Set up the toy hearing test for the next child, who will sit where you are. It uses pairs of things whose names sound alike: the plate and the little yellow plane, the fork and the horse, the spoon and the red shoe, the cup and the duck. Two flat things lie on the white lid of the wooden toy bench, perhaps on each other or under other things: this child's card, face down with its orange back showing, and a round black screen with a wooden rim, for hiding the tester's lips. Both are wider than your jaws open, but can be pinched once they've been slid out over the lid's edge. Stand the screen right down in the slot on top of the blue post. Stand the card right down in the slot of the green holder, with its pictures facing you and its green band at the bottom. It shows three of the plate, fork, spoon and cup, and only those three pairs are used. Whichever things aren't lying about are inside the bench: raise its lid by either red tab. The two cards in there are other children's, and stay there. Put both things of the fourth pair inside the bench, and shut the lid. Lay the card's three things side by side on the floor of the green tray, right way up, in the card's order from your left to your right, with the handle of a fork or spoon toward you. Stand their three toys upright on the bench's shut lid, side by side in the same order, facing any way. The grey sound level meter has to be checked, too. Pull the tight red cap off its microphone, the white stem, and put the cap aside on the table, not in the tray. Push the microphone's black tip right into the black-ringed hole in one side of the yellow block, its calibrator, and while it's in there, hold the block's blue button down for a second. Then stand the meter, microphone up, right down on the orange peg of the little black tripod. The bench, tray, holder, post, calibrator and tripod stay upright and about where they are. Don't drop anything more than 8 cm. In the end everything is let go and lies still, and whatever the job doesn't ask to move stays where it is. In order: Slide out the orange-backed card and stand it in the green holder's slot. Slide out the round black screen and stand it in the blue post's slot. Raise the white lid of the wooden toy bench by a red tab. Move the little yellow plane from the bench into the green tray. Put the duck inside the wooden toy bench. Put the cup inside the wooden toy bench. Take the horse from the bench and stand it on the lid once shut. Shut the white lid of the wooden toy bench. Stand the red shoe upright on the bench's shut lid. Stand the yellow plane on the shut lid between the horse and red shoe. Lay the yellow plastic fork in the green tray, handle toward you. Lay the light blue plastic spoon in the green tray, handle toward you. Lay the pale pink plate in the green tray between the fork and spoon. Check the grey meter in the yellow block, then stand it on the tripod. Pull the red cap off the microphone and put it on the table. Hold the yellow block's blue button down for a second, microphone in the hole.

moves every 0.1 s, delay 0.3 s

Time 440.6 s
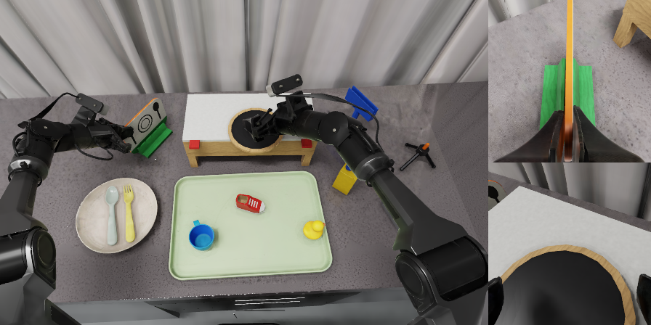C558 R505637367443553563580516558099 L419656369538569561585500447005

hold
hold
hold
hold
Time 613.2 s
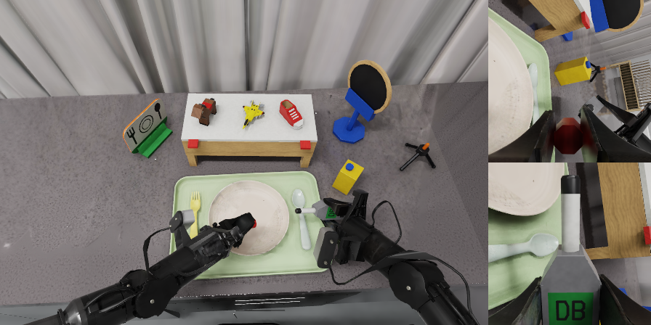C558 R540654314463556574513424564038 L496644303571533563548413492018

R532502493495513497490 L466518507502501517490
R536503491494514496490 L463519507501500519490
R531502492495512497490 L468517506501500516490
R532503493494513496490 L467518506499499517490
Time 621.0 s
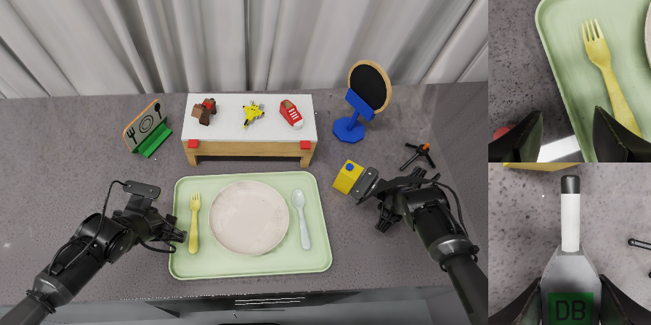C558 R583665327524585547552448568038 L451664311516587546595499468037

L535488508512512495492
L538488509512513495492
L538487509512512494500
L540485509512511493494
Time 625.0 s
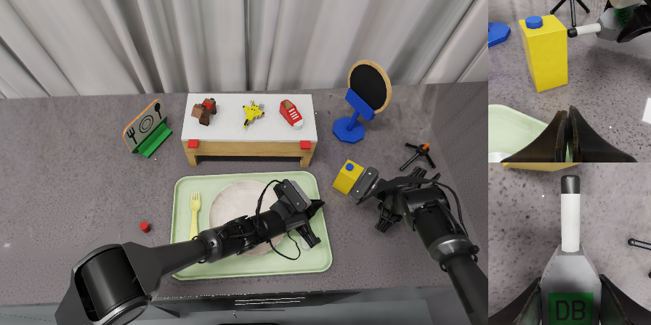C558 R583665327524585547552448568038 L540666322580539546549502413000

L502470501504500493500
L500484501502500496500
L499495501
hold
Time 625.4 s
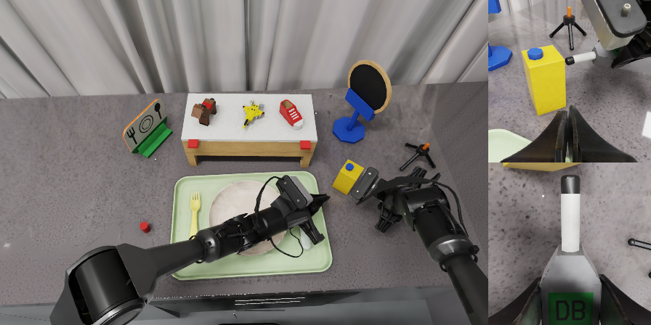C558 R583665327524585547552448568038 L541658323583530546548502412000

hold
hold
hold
hold
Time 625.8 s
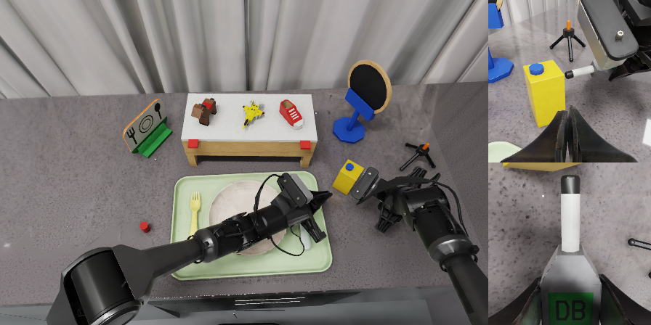C558 R583665327524585547552448568038 L542655323584528547548502412000

R499500500 L499499502502499503514
L499496502503498505507
R497500501500499500490 L498486503507498512512
R495500501 L497477503509498517508
R495500501 L494469500509501519519
R496500501501499499490 L491465498508504519514
R497500501 L491472497505505515506
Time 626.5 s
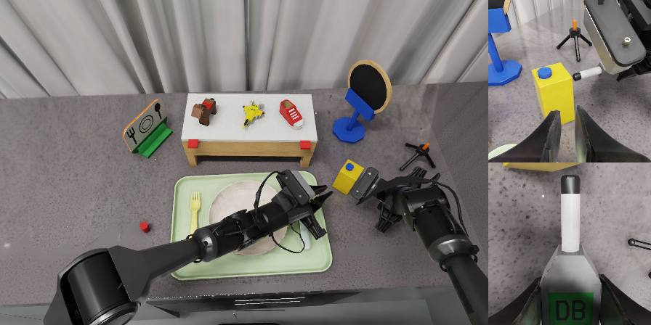C558 R582665327523585548551448568038 L541650325580532551550513414015

R498500501 L491472495505510514513
L491470495504514514513
L494477494503513511507
L497482495503516510514
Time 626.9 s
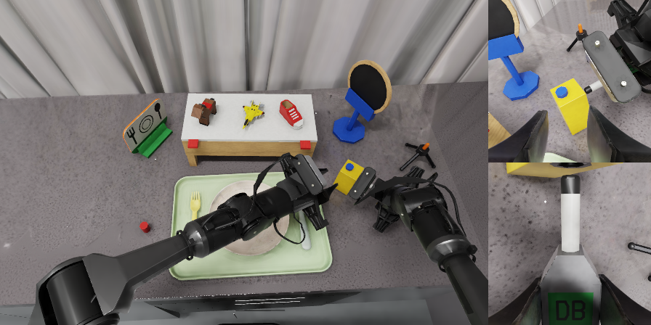C558 R581665327523585548551447568038 L538638325576540550542528414035

L500487496503519510513
L505496499503524510519
L510506500501525509514
L516520501500527507520
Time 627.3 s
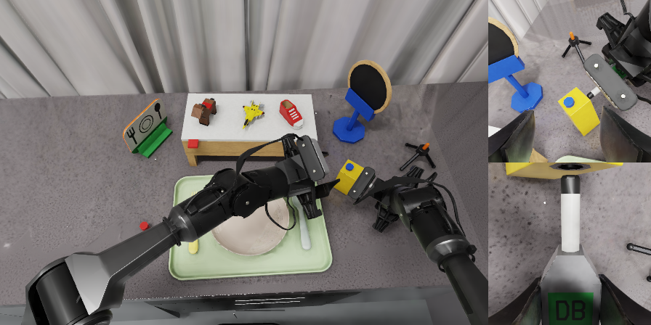C558 R581665327523584548551447568038 L536628326579544543528537411051

L520528502499528505514
L523533502500528502513
L524535501500529500507
L524533499500528497500
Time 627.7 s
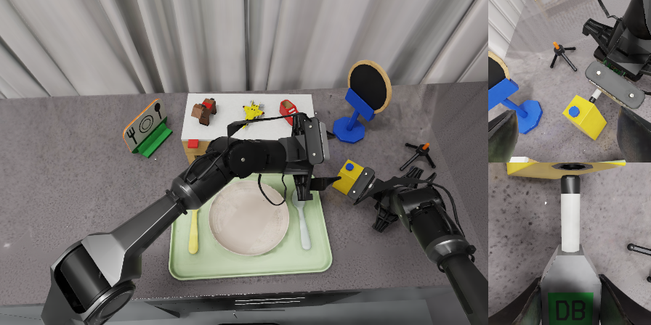C558 R581665327524584548550447568038 L539626330584548527503545411077

L523531496501528495500
L517522490500523494500
L512514485498519494500
L507502481496514495500
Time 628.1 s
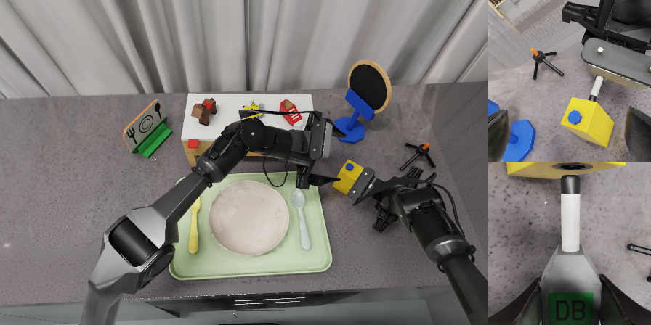C558 R581665327524584549550447568038 L546638338588548509481551416087

L504494479495511496500
L502491477494509497500
L501490477493509497500
L501491477493509498500
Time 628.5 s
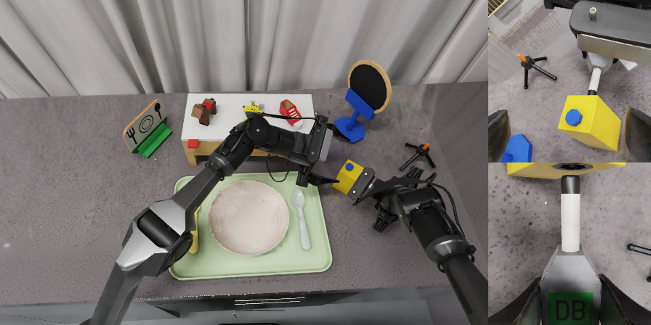C558 R581665327524584549550447568038 L550646341589545501473556421087

L501491477493509498500
L503497479493507499500
L505504483493505500500
L508513488494503501500
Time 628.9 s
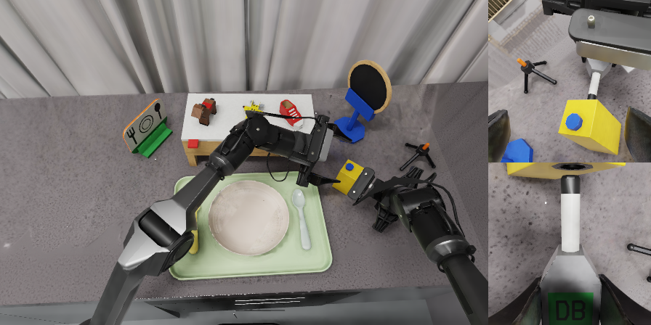C558 R581665327524584549550447568038 L550645339590544498471555422087

L510519488494503502500
L510517489495503502500
L509515490495502502500
L508511492496502501500
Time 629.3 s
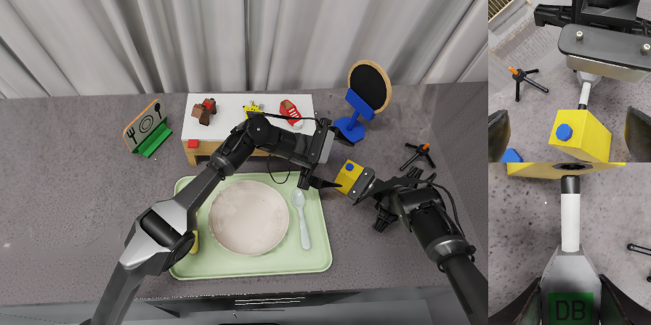C558 R581665327524584549550447568038 L551647337590544493469552420087

L507509492497502501500
L507509492497502501500
L506508492497502501500
L506507492497502501500
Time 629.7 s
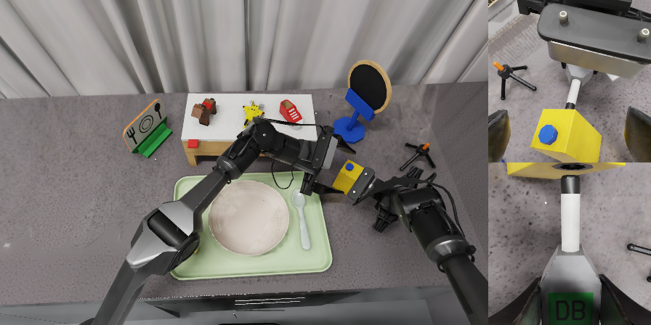C558 R581665327524584549550447568038 L553651336589545491467548419087

L506507493497501501500
L505506493498502501500
L504504493
L503501493
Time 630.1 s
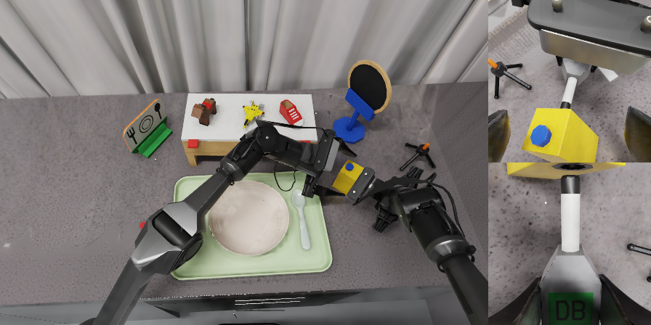C558 R581665327524584549550447568038 L554654335589545490467547418087

L502500492
L502499492
L502499492
L501499493
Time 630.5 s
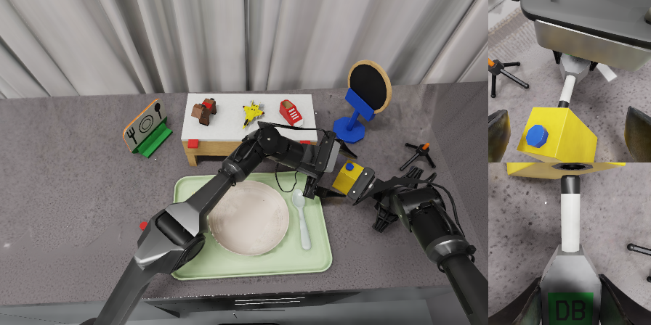C558 R581665327524584549550447568038 L555655335588546490467546418087

L500499495
L500499497
hold
hold
hold
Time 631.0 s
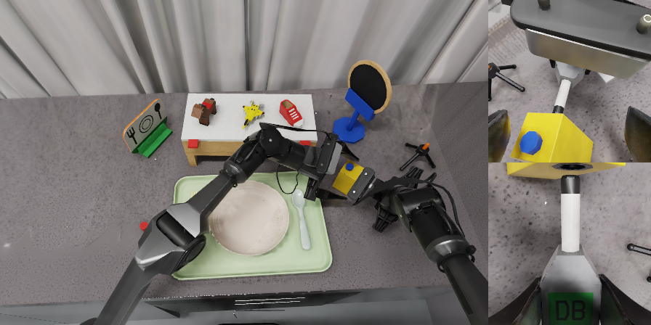C558 R581665327524584549550447568038 L556655334588546488466545418087

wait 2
R500501500
R500501501
R500501502499501501490
R500501502
R500501502
R500501502
R500501502
R499502501
R499502501
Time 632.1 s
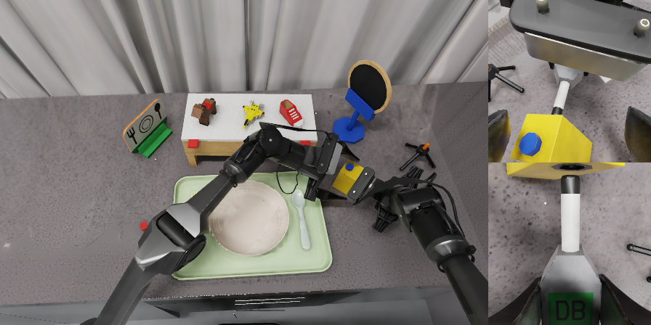C558 R581665327524584549550447568038 L556655334588546488465545418087

R497501501
R496500502
R495500503
R495500503
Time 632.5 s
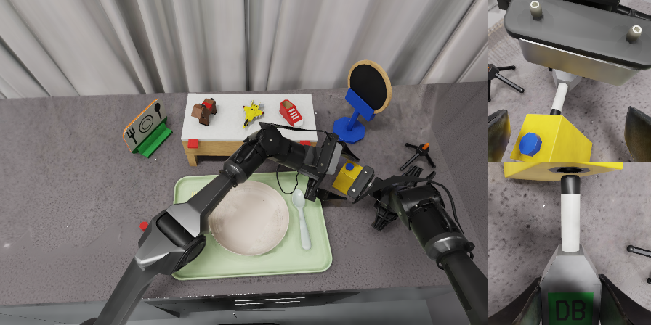C558 R581665328523585548551447568038 L556655334588546488465545418087

R496500502
R498500502
hold
hold
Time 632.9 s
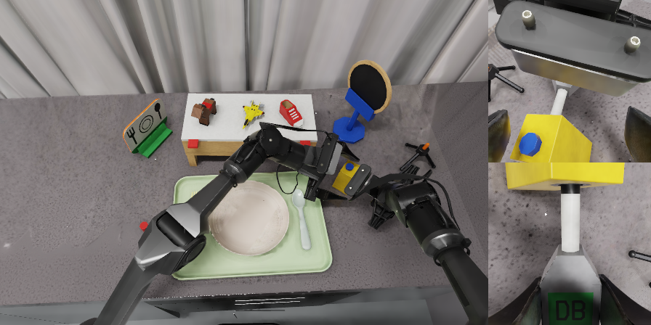C558 R579666329523585548552448568038 L556655334588546488465545418087

hold
hold
hold
hold
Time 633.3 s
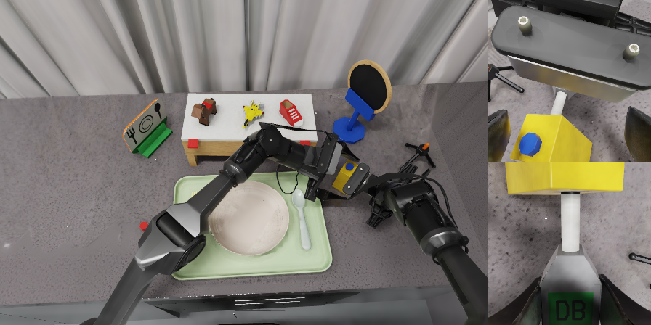C558 R578666329523585548552448568038 L556655334588546488465545418087

R500500500 L500502500
R499500500 L500504500
R498500501 L501508501499500501500
R496500502 L501511501
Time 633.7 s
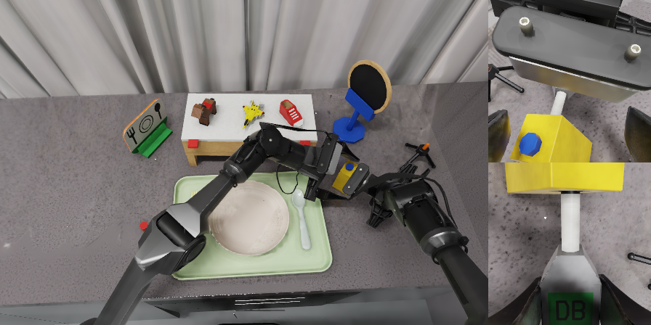C558 R579666329523585548551448568038 L556655334588546488465545418087

R497500502 L502510501
R497500502 L502512501
L502509501
L501507501
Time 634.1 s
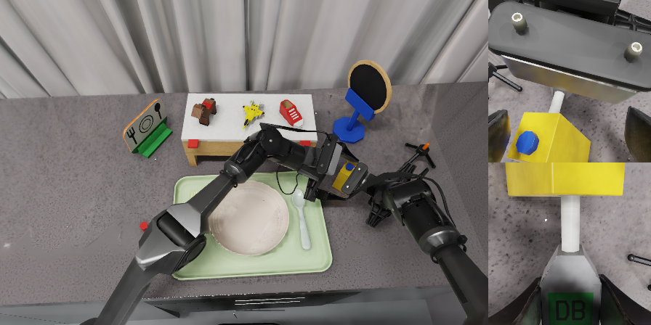C558 R578666330523585548551448568038 L556656334588546488465544418087

L502507502
L502506503
L502508503
L502511503
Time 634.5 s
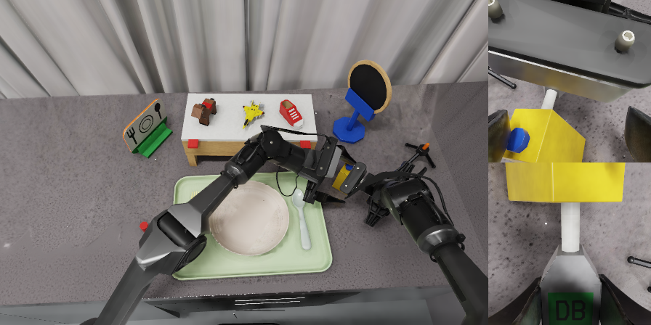C558 R577666330523585548551448568038 L556659333587547487464544418087

L502510503
L501508502
L501511502
L501513502
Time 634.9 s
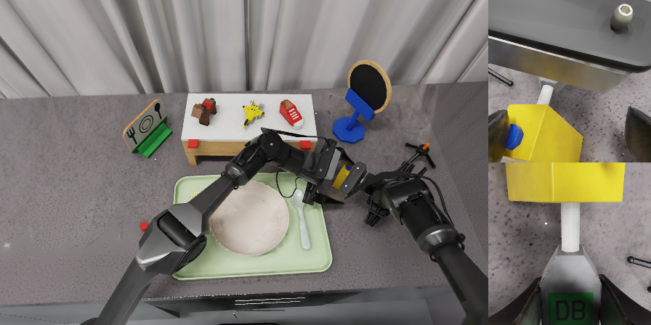C558 R577665330523585548551448568038 L556661333587547487464544418087

L500513502
L500513501
L500512501
L500511501
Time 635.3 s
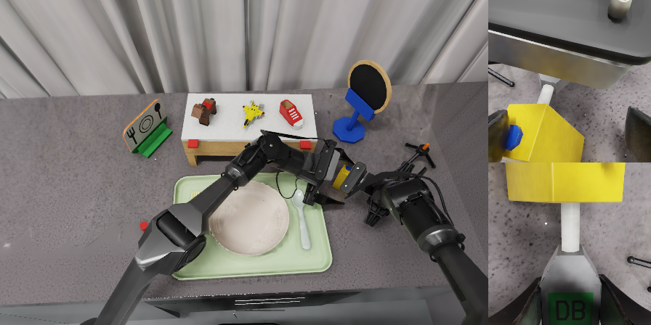C558 R577665330523585548551448568038 L556662333588546487465545418087

R499500501 L499511501498499502500
R498500501 L499511501498499502500
R498500501 L499511501498499502500
R498500501 L499510501
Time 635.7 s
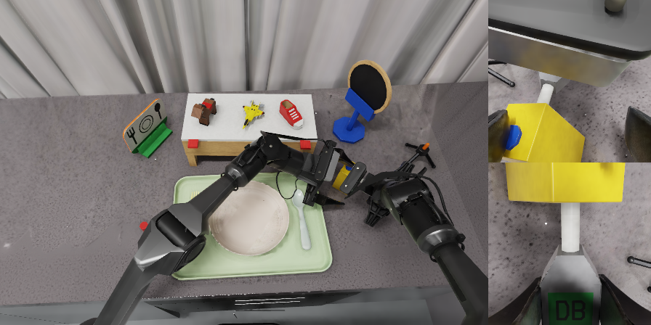C558 R577665330523585548551448568038 L556662333588545488465546418087

L499509501
L499509501
L499508501
L499508501
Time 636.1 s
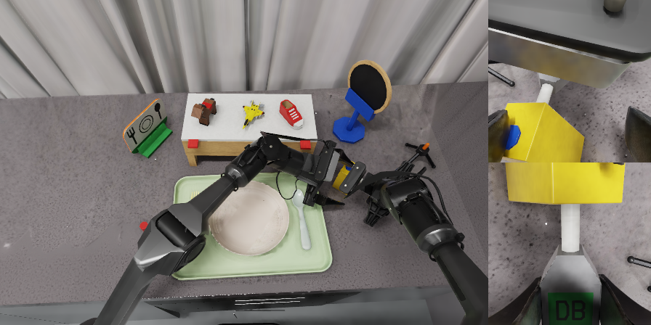C558 R577665330524585547551448568038 L556662333588545488465545418087

L499508501
L499507501
L499507501
L499507501
L500506500
L500506500
L500506500
L499506500
L499505500
L500505500
L500505500
L499505500
L499505500
L500505500
L499505500
L499505500
L500505500
L499503500
L499501500
L499495500
L499490500
L499485500
L499481499
R503500498 L499480499
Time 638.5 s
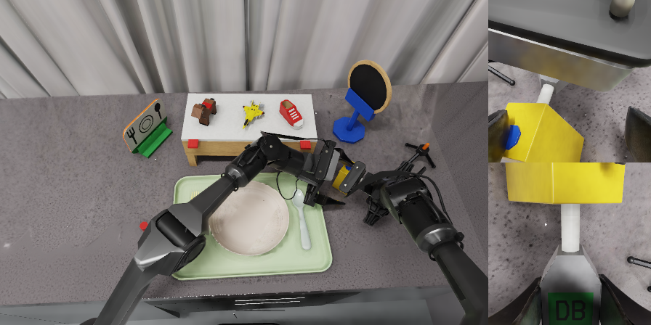C558 R577665331524585547552448568038 L556662334588546488466543417087

R506500497 L499478498503501498500
R509500494 L499479498503501497500
R513500490 L499479498504501497500
R519500485 L499479499504501497500
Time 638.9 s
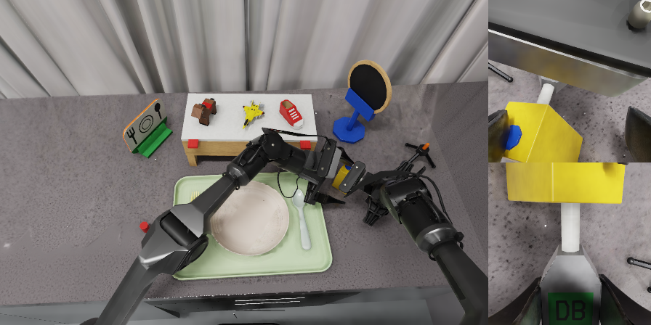C558 R577665331524585548551447568038 L556662334587548487465541416087

R523500481 L499480498504502497500
R525500479 L496478500504501497500
R523500480 L494476501504501497500
R519500482 L492476502504501497500
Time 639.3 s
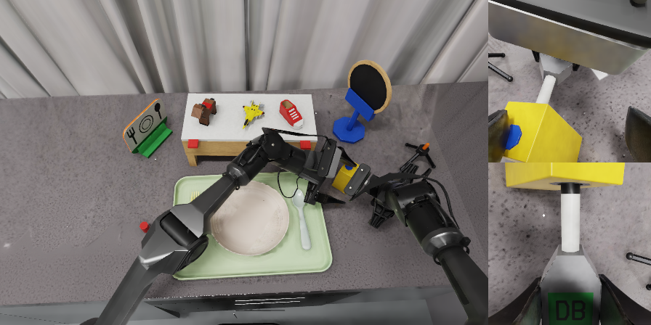C558 R580666329523585548550447569038 L556662334587548488465540415087

R514499487 L489475502504501497500
R510499490 L488474502504501497500
R507499493 L488472502504501496500
R506500494 L489472502504501496500
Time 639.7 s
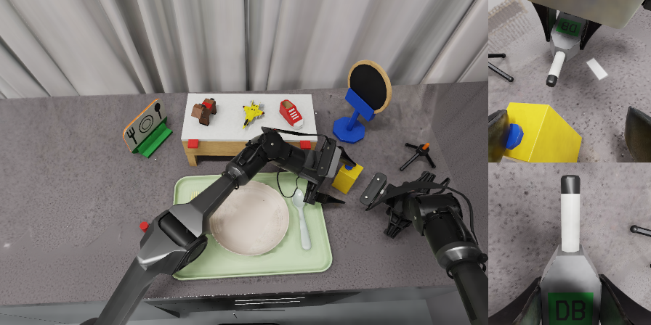C558 R588666323523585547550448569038 L555661334586549488465540415087

R505500494 L490472501504501496500
R503500495 L492470500504502495500
R502500496 L492469499504502495500
R501500497501503501490 L493466499505502494500
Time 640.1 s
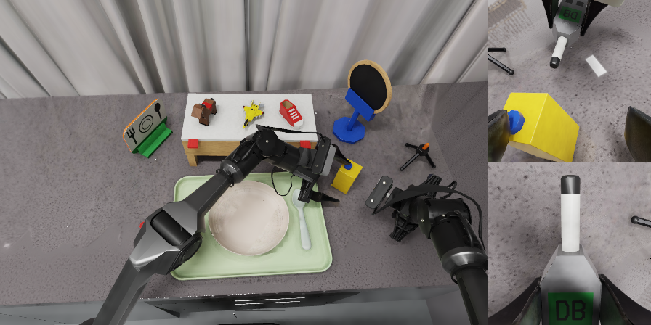C558 R590666322523585547550448569038 L552660335586550488466539415087

R501500498501503501490 L495465499505502494500
R501500498 L497465500505501494500
R501500497 L497465501505501493500
R501500498 L497465501505501493500
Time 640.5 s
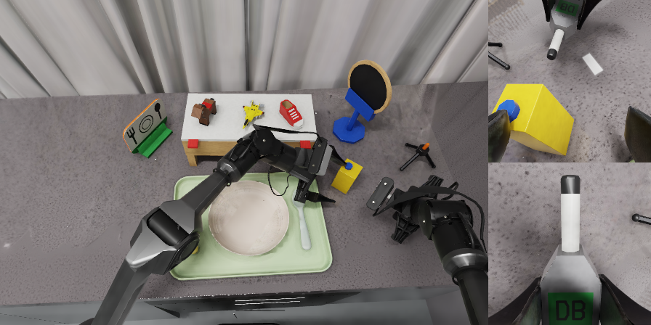C558 R590666321524585547550448569038 L550661334585551487464538414087

L497465501505501493500
L498465502505501493500
L498470502505501494500
L500481499503501496500
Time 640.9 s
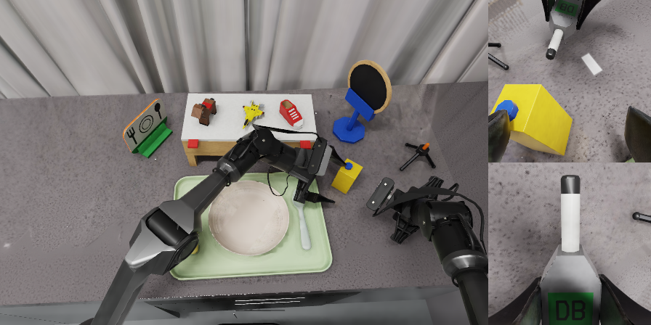C558 R590666321524585547551448568038 L550660334585551487464538415087

L503492495
L504499495
L503502496
L503501496
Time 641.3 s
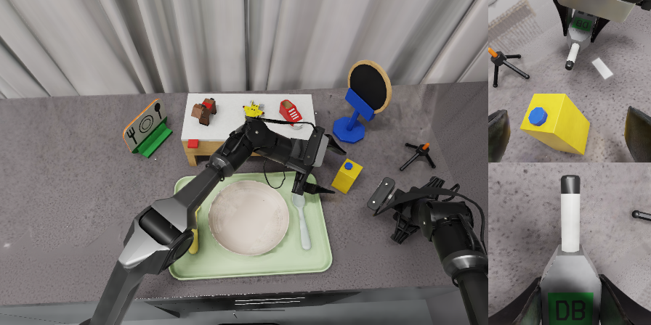C558 R590666321524585547552448568038 L548652336588547490467543416087

L502502498
L501502499
hold
hold
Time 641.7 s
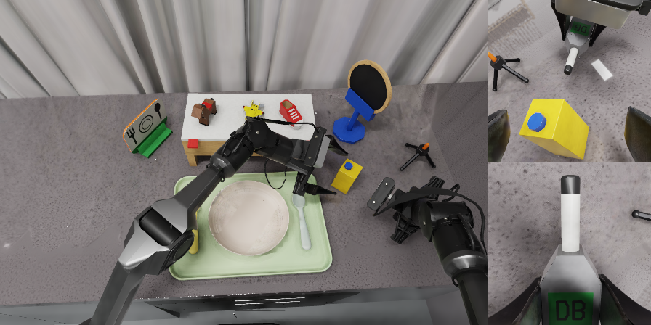C558 R590666321524585547552448568038 L549652335588547489467544416087

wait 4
R501498502503501501490 L503495499502498500500
R502496503505502501490 L505487498505496500500
R504492507510506503490 L509475499509491500500
R505489510514509505490 L511465501514486500500
R506486512518511507490 L512465504516482500500
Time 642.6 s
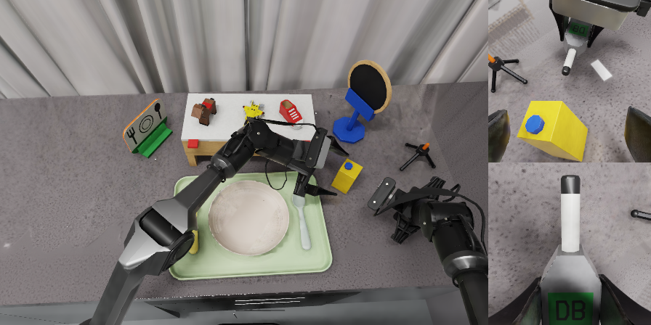C558 R591665321524584549552446566038 L550652334588547490467544417087

R506485513519511507490 L513470506517479500500
R506483513520511508490 L514481508518479499500
R506482512521511508490 L514487510520478498500
R506480512522511508490 L515493512522480496500
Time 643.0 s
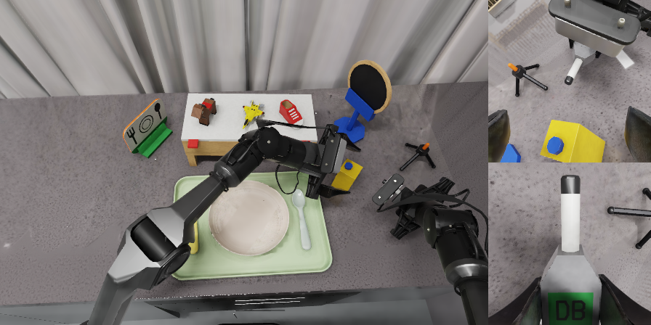C558 R592663323525578557561441553038 L554643332588548505475554420087

R506479512523511509490 L515495513524481495500
R506477513523510509490 L515497514527485492500
R507476513523510509490 L516497513529488490500
R507475514524510509490 L517496511531492487500
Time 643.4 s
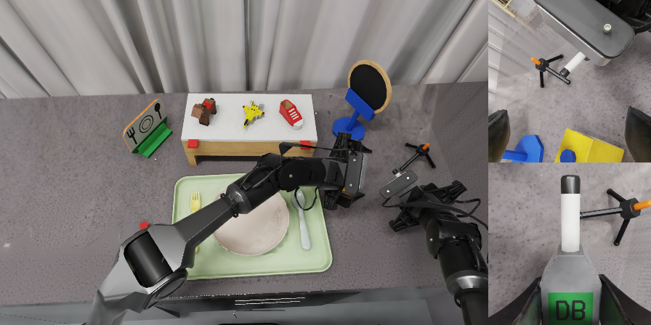C558 R595658326528566570573438530038 L560644331583546532490569428087

R507474514524509510490 L518495509531496486500
R508472515525509510490 L515494507526499487500
R509471516525509510490 L513490504522502489500
R510470518526508510490 L509482502517502490500
